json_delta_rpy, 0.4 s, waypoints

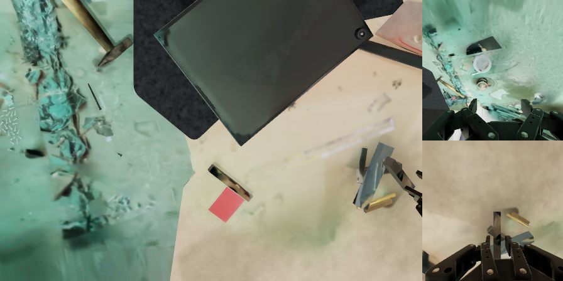R 370 -688 76, 14 37 -92, -78 61 12, 33. L 373 361 414, 47 0 -88, 1 100 0, 88. Camera 672 -80 974, -23 -20 -95, 5 -98 19

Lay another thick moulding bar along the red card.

{"right": {"position": {"x": 3.6, "y": 11.6, "z": -33.8}, "grip": 0.39}}
